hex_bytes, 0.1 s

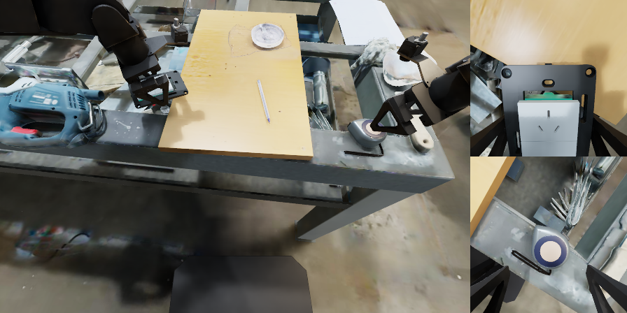R 311 318 272, -16 94 29, 88 1 47, 86. L -172 327 363, 13 99 10, 44 4 -90, 82. Base. Camera 389, 0 87 50, 100 0 0

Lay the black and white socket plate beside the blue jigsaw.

8008008008008008002537917FA7F881881D6C048E800800800
